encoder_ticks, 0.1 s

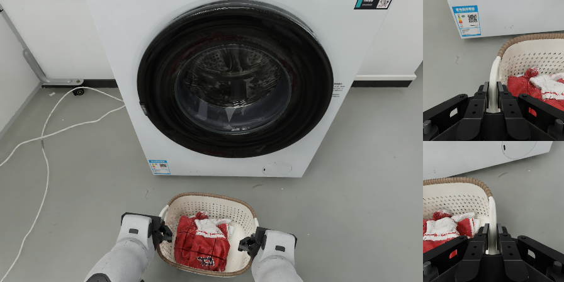R joints 13 60 -4 -61 -4 161 -19, 902 -91 169, 64 5 -77, -13 -98 -18, 10. L joints -1 68 -4 -47 -2 158 -38, 940 201 171, 67 -9 -74, -12 -99 1, 11. Camera 659 21 934, 62 3 -79, 3 -100 -2
2192,2730,2008,1351,2003,3878,1835,10,2037,2826,2006,1510,2026,3843,1618,11

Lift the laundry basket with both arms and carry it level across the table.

2189,2723,2010,1343,2003,3874,1827,0,2036,2819,2010,1501,2028,3844,1618,0
